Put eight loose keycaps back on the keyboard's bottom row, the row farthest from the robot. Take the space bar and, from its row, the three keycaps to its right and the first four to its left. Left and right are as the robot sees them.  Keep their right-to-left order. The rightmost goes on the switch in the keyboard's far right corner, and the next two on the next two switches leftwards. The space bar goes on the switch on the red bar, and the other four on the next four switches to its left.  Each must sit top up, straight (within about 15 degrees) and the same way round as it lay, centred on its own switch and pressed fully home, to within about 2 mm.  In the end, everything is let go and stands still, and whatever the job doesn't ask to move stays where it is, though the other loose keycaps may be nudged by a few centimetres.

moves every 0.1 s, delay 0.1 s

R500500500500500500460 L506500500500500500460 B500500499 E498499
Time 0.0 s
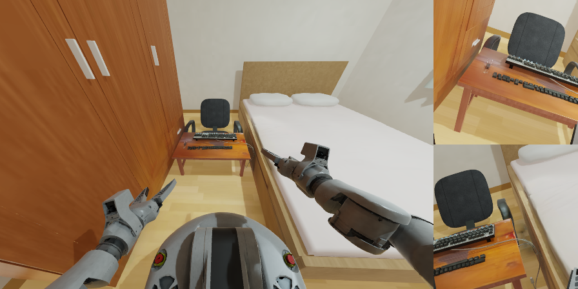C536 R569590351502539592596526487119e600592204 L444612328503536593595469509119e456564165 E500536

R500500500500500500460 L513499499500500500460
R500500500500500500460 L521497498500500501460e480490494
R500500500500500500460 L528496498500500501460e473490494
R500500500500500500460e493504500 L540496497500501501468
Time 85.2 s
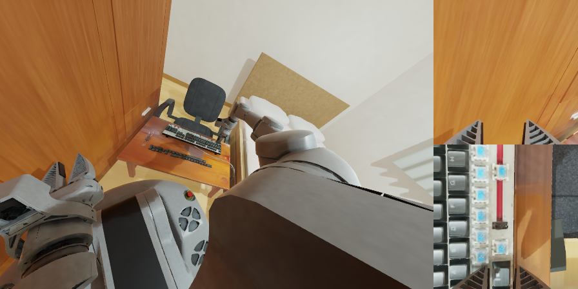C543 R573664424502600508510492599020e575562334 L436602299445535576570469565035e502565151 E457554

R499477496
R496469493
R493473476501500500500
R489480461e552465476
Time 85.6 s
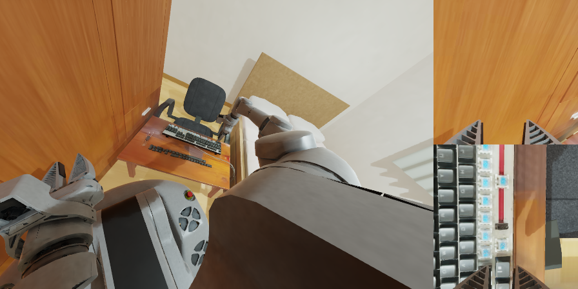C543 R569654422499600509511491599020e583557332 L436602299445535576570469565035e502565151 E457554

R493489449501498497495
R494492450501498497495
R491503437500498496494e530498466
R488511422498498496495e529507461
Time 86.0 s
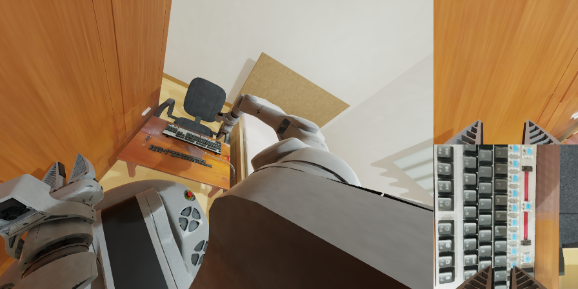C543 R563647411498599513510487599013e596550323 L436602299445535576570469565035e502565151 E457554

R485511415498498496495e529514456
R486512409499499496495e529518454
R489515409498500497495e527517456
R492519416498500497500e521515462
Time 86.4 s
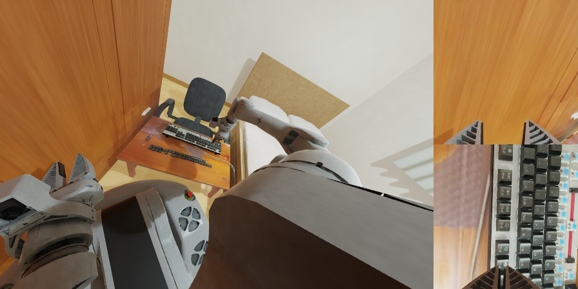C543 R555648389500599515507485599000e602554314 L436602299445535576570469565035e502565151 E457554

R495528443
R493527471
R495524488
R496520498
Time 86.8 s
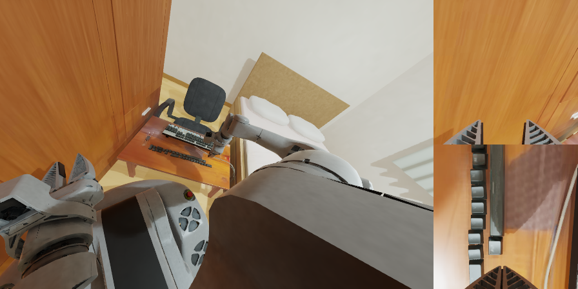C543 R553659372502599513506487599000e606559306 L436602299445535576570469565035e502565151 E457554

R498515502
R497511502e498512494
R497505501e499509495
R496501500
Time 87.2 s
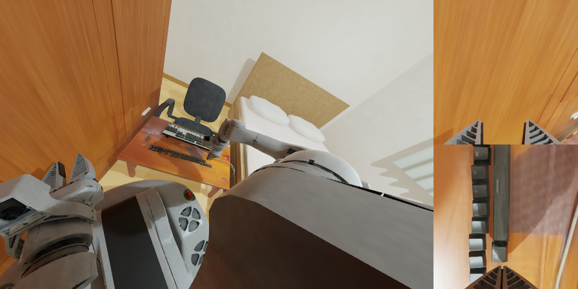C543 R553664373502599513507487599000e605562305 L436602299445535576570469565035e502565151 E457554

R498500501
hold
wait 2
R497503500501499501500
R495506500
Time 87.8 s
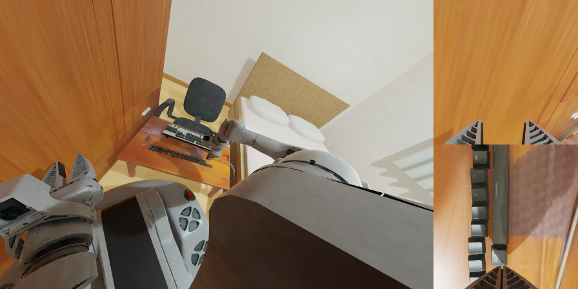C543 R552664373501599514506486599000e605563304 L436602299445535576570469565035e502565151 E457554

R495507499
R495507501
R496508503
R498505503
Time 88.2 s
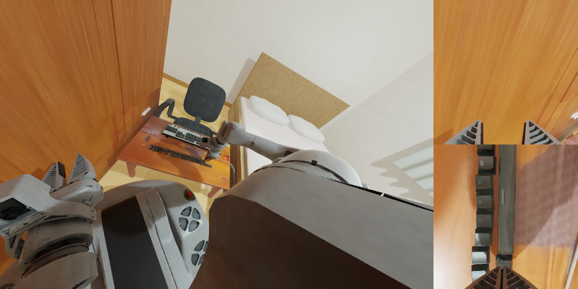C543 R551668372501599514505486599000e604565304 L436602299445535576570469565035e502565151 E457554

R498503503e497509497
R499505501e497510495
R498506499
R499504500
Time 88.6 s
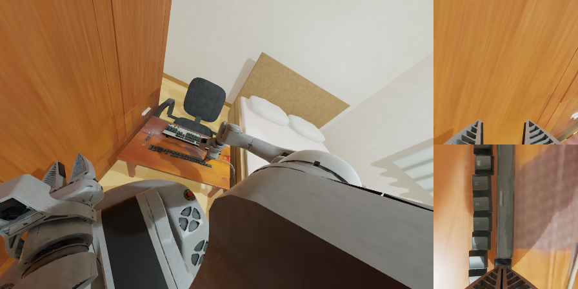C543 R550669373501599514506486599000e603568303 L436602299445535576570469565035e502565151 E457554

R500502503
R500502505
R501501507
R501499509
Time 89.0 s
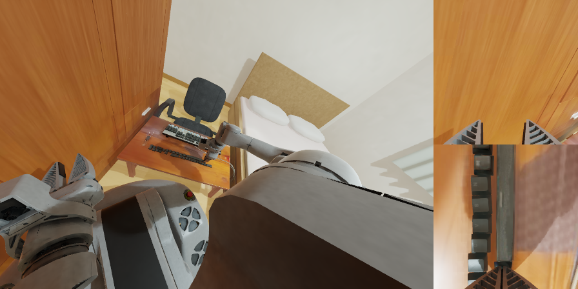C543 R550670374501599514506486599000e602568303 L436602299445535576570469565035e502565151 E457554

R502499509
R501500508
R501500507
R501500508
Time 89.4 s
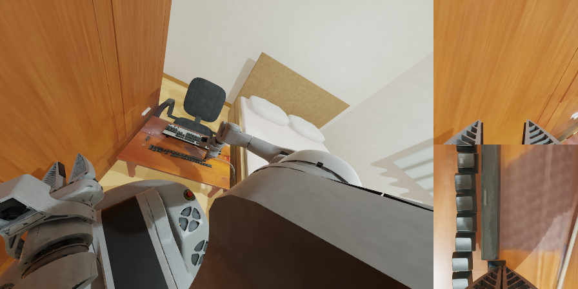C543 R551670377501599515506485599000e601568305 L436602299445535576570469565035e502565151 E457554

R501498504e498503500
R500496501e499502499
R498495500500500500525
R499495499501500500525
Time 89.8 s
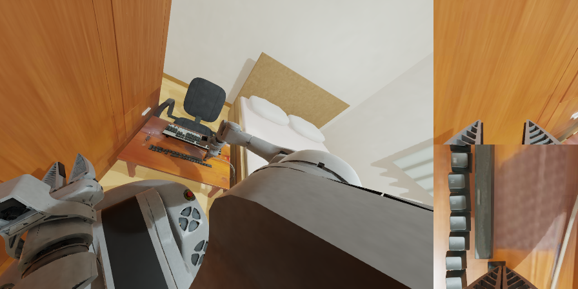C543 R551669378501599514506486599008e601569305 L436602299445535576570469565035e502565151 E457554

R500496499501500500516
R502498500
R502499501
R502499502
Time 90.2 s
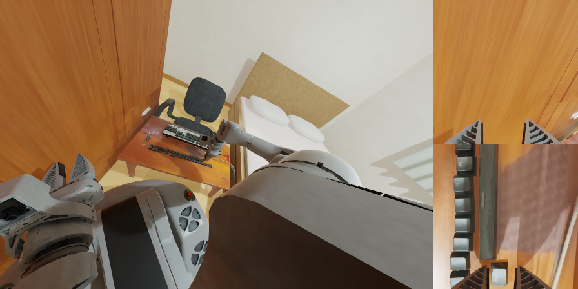C543 R551668377501599514505485599023e601568305 L436602299445535576570469565035e502565151 E457554

R501499502
R501499502
R501500502
R501500502
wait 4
R501501498
R502502497499501500500
R501502497
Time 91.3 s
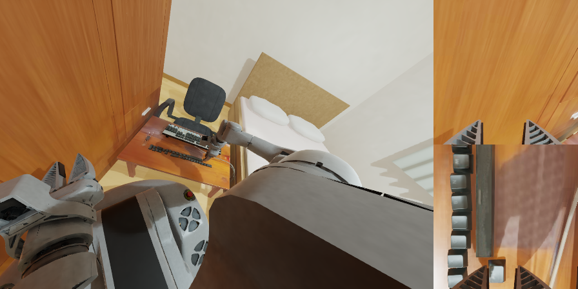C543 R551668378501599515506485599023e602568304 L436602299445535576570469565035e502565151 E457554

R501502497
R499503497
R499503497
R499504497
R498505497
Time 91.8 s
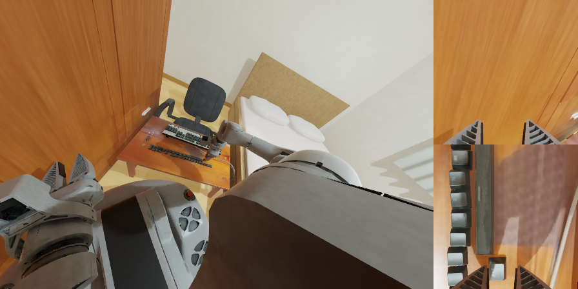C543 R552669377501599515507485599023e601569304 L436602299445535576570469565035e502565151 E457554

R498506498
R498505499
R498504499
R498503499
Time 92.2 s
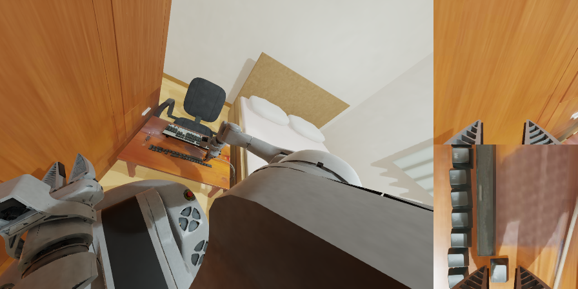C543 R552670377501599515507485599023e601569304 L436602299445535576570469565035e502565151 E457554

R498503498500499500495
R498502498500499500495
R498502498499499500494
R499502497499499500494
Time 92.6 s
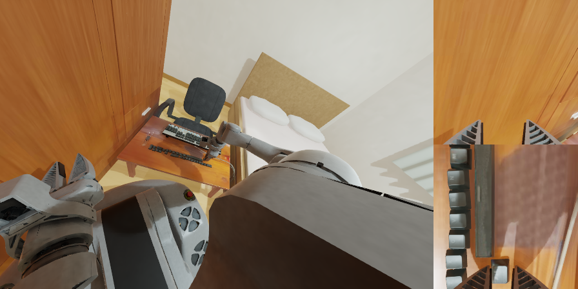C543 R552671377501599515507485599017e601569304 L436602299445535576570469565035e502565151 E457554

R498501498499500500495
R498501498499500500495
R499501498500500500495
R500501498500500500495
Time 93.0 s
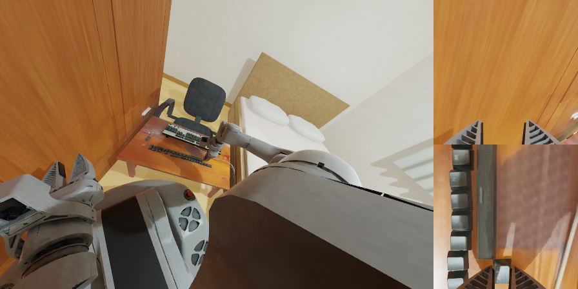C543 R551671377501599515506485599013e601569304 L436602299445535576570469565035e502565151 E457554

R500501499500500500507
hold
hold
hold
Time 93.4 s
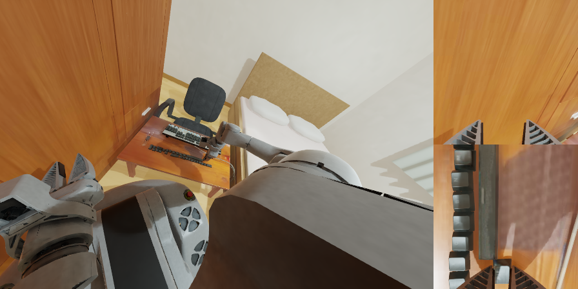C543 R551671377501599515506485599013e601569304 L436602299445535576570469565035e502565151 E457554

R501494500
R501487501
R501475502
R501468502
R504462508498500500500
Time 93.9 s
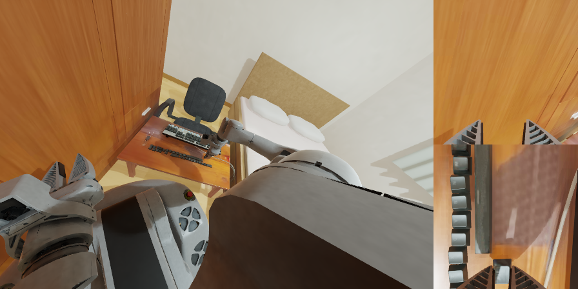C543 R551661379501599515507485599013e602565306 L436602299445535576570469565035e502565151 E457554

R506459514
R511468530498501499500
R514480539
R515486552
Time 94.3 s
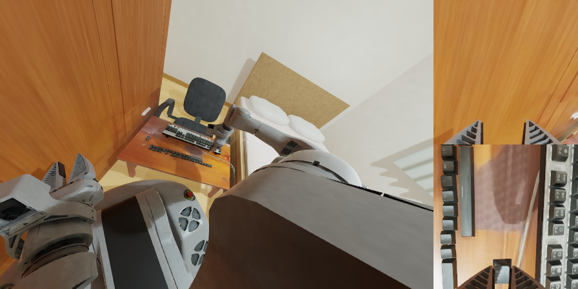C543 R556650387502599510508490599013e601558313 L436602299445535576570469565035e502565151 E457554

R513491555500500501500e484483530
R513493558e478493531
R511486569503501501500
R506490564502501502500
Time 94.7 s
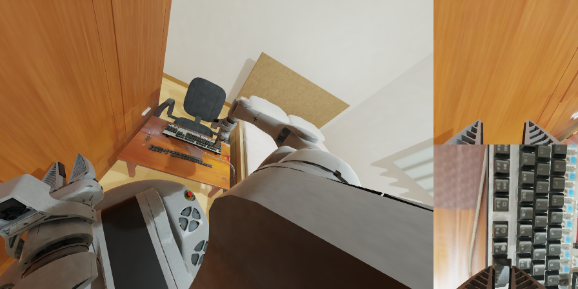C543 R565652404504600507508493599013e593557323 L436602299445535576570469565035e502565151 E457554

R500494561502501503500
R497501550502501504500
R496509538500500503500
R496516522
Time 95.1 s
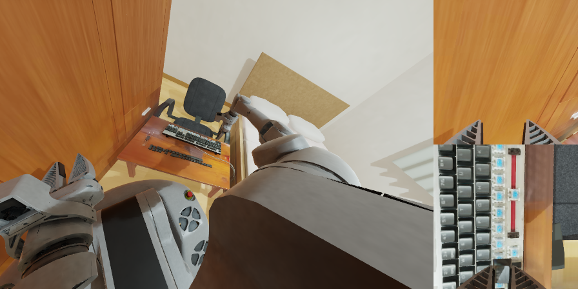C543 R569654422503600507510493599013e579562332 L436602299445535576570469565035e502565151 E457554

R491517513e481501510
R495515507e493499504
R498506508
R498503505
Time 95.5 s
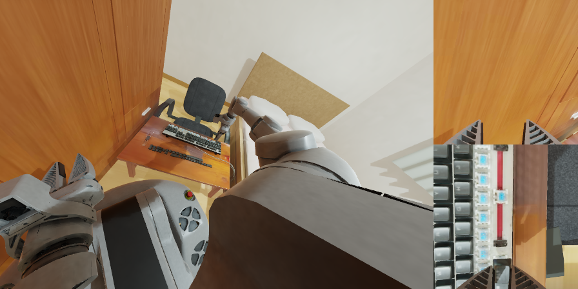C543 R568660425502600507510493599013e571563335 L436602299445535576570469565035e502565151 E457554

R497503502
R498501502
R498500502
hold
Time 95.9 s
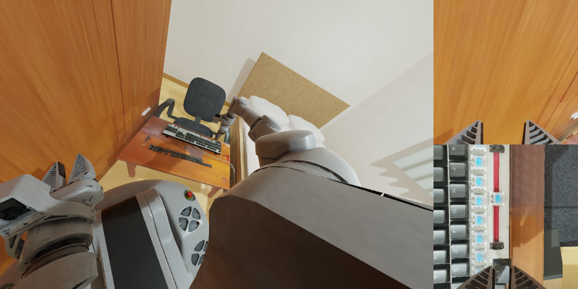C543 R567660426501600507510493599013e570564336 L436602299445535576570469565035e502565151 E457554

hold
R501502500
R502504498501501500500
R503506497
R504505498
R502504499
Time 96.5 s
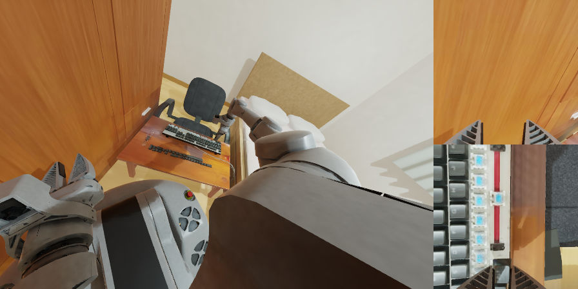C543 R568662425502600508510492599013e572564335 L436602299445535576570469565035e502565151 E457554

R500504499
R499504499e503496501
R500504499e503495502
R500500501
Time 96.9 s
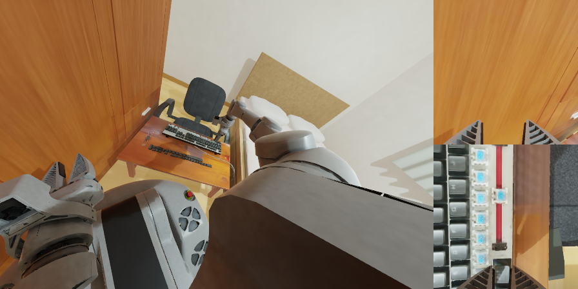C543 R568664425502600508510492599013e572564335 L436602299445535576570469565035e502565151 E457554

R500502500
R500504500
R500505499
R499504500
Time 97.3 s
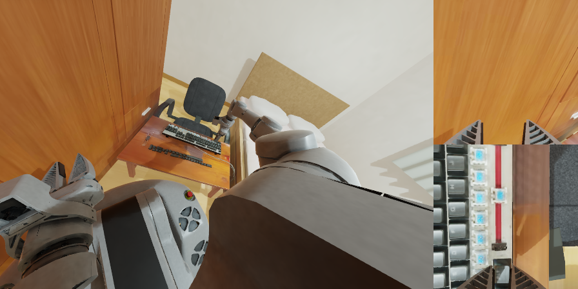C543 R568665425501600508511492599013e572564335 L436602299445535576570469565035e502565151 E457554

R499503500
R499503500
R499503500e502495502
R499503500e502495502
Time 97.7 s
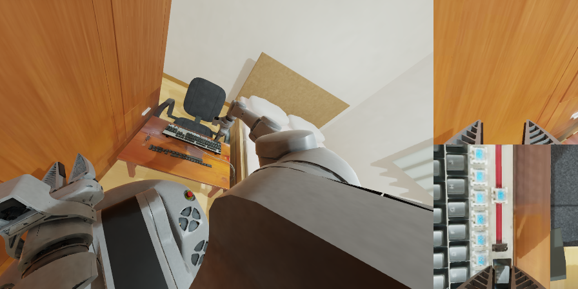C543 R568665425501600508511492599013e572563335 L436602299445535576570469565035e502565151 E457554

R500500500
R500500500
hold
hold
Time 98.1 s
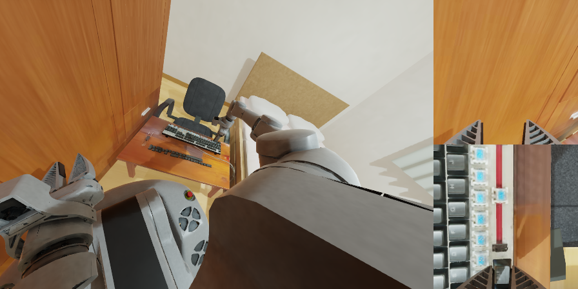C543 R567665425501600508511492599013e573562335 L436602299445535576570469565035e502565151 E457554

R501500500500500500514
R501500500500500500506
R500494500
R500487500
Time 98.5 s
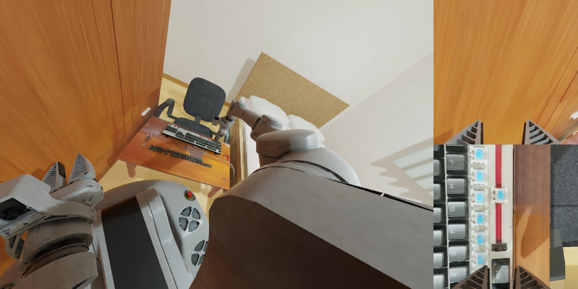C543 R567664425501600508510492599020e574561335 L436602299445535576570469565035e502565151 E457554

R498476495
R494468491
R487473475501500499500
R481481463
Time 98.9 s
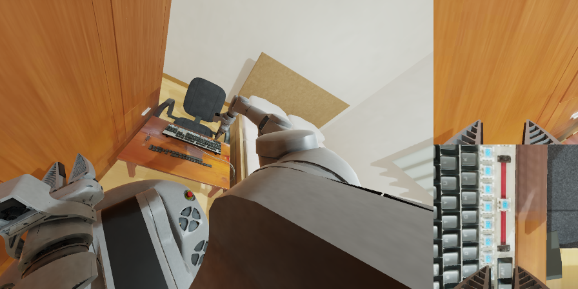C543 R562654421500600509511491599019e582556333 L436602299445535576570469565035e502565151 E457554

R481491454501499498495
R480494454501499498495
R480497452501499498494
R478497454501499498495
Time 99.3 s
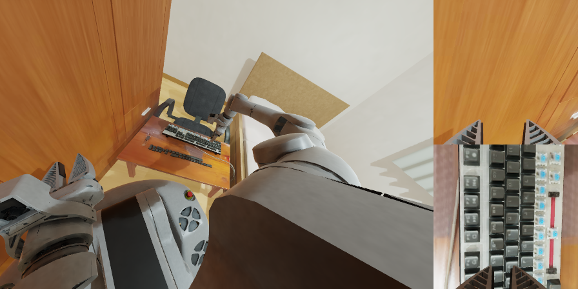C543 R550648407499599513509487599013e593549327 L436602299445535576570469565035e502565151 E457554

R482511440499499497495
R483518434497499496495
R485518441498500496495
R477511452
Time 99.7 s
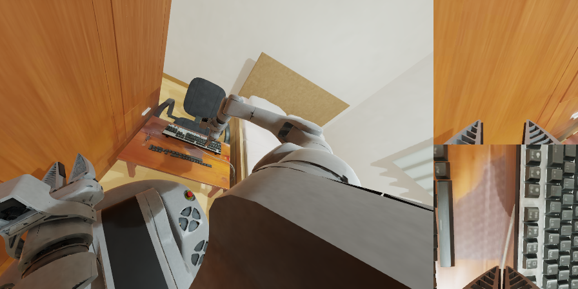C543 R541650386502599513508487599000e596551322 L436602299445535576570469565035e502565151 E457554

R480517465501499500500e497531489
R483523473e496534487
R490528481
R496526491
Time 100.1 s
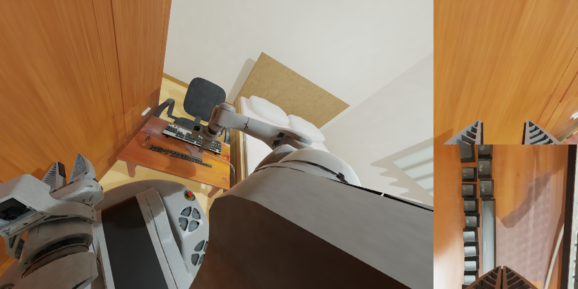C543 R535658374502599513507487599000e595560319 L436602299445535576570469565035e502565151 E457554

R498517503
R498513502
R498506503
R499502502
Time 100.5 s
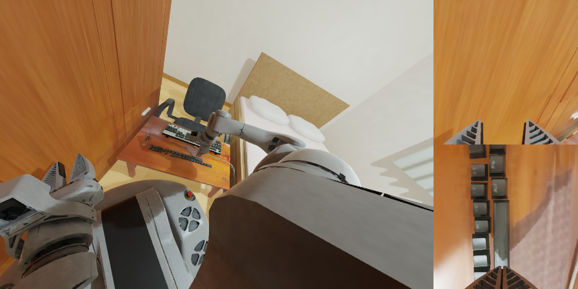C543 R535664374502599513508487599000e594564318 L436602299445535576570469565035e502565151 E457554

R499500503
R499500502
R500500502
R500500502
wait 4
R498504501
R495507501
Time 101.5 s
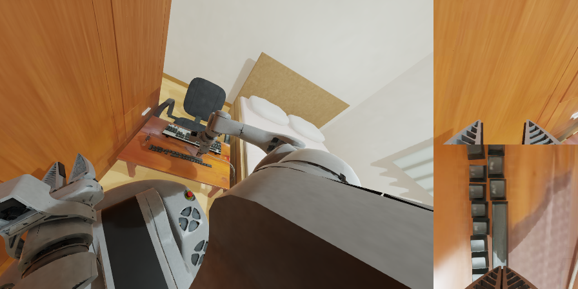C543 R535664375502599514508486599000e594565318 L436602299445535576570469565035e502565151 E457554

R494507501
R494506503
R495508502
R496506501
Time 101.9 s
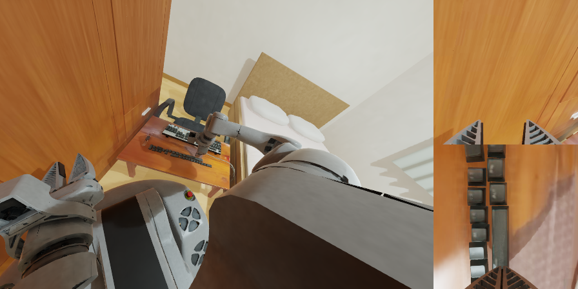C543 R533667375502599514508486599000e592567318 L436602299445535576570469565035e502565151 E457554

R497504501
R498506501
R499506500
R499504500
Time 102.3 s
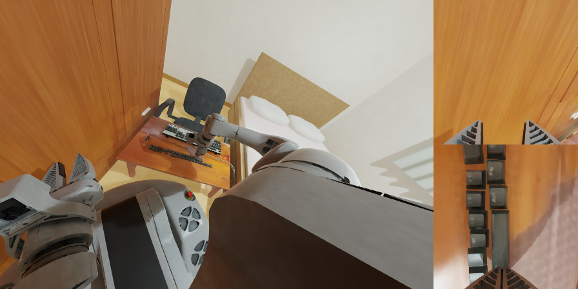C543 R533669375502599514508486599000e591568317 L436602299445535576570469565035e502565151 E457554

R500503502e498506497
R500503503e498506497
R500503501
R500501505
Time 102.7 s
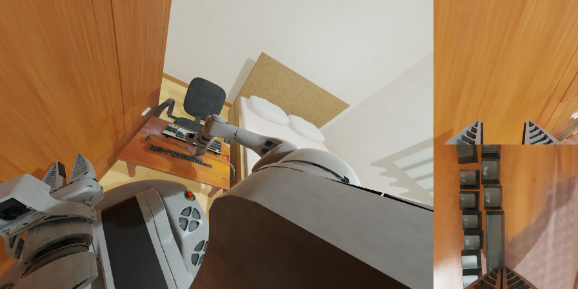C543 R533670377502599514507486599000e591570317 L436602299445535576570469565035e502565151 E457554

R501500508
R502501508
R502501508
R502501508
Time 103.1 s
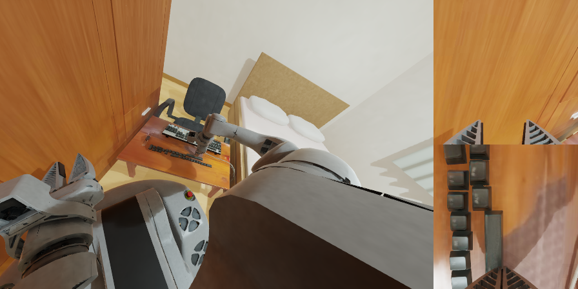C543 R533670380501599514508486599000e590569318 L436602299445535576570469565035e502565151 E457554

R502499505
R502497502
R501496497500499499525
R499496494500499500525e501503496
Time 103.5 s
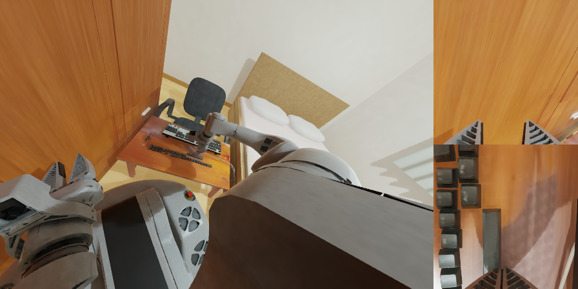C543 R533669381502599515507485599007e590569318 L436602299445535576570469565035e502565151 E457554

R500497495500500500517e500505496
R501502493
R501502495
R500500498
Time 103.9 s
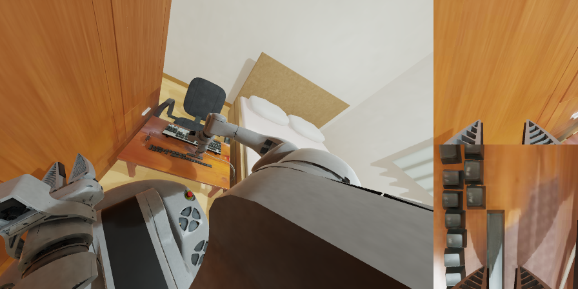C543 R533668381502599515506485599023e590570317 L436602299445535576570469565035e502565151 E457554

hold
hold
hold
hold
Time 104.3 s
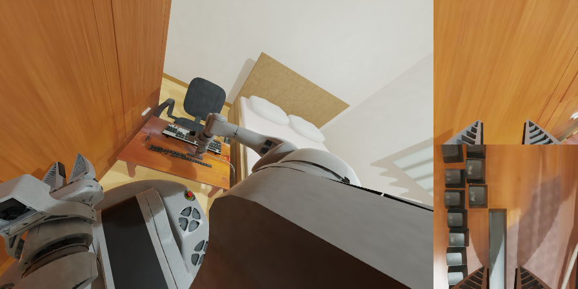C543 R533668380502599515507485599023e590570317 L436602299445535576570469565035e502565151 E457554

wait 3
R499501499
R497502498
R498503497
R499503498
R501503500
R501504500
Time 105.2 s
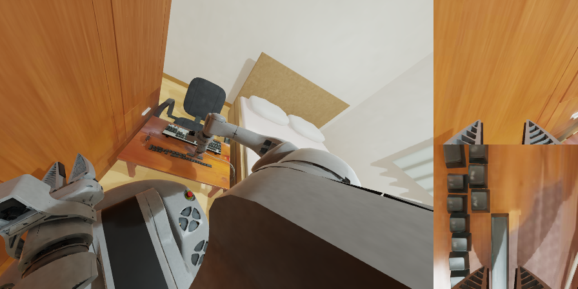C543 R532668380501599515507485599023e590570317 L436602299445535576570469565035e502565151 E457554

R501505500
R500505500
R500505501
R500505501
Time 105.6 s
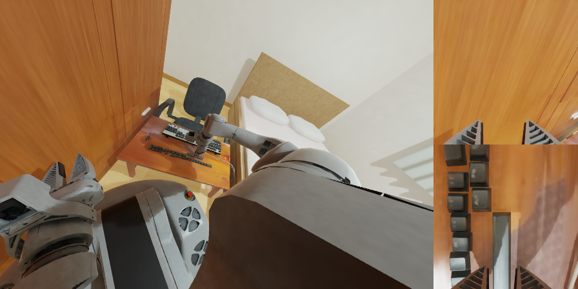C543 R533670379502599514507486599023e590571317 L436602299445535576570469565035e502565151 E457554

R500504501
R500504501e497507497
R500503501500500500495e497507497
R500503497499500500495
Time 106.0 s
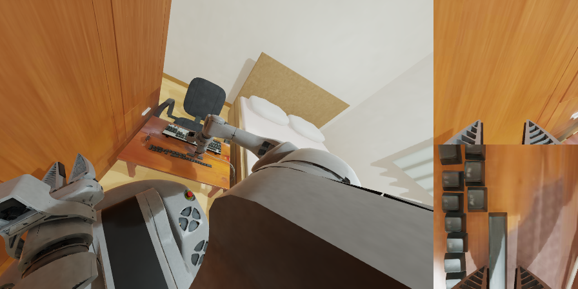C543 R533671380502599515507485599022e589572316 L436602299445535576570469565035e502565151 E457554

R500501499499500500494
R500501500499500500494
R500501499499500500495
R500501498500500500495
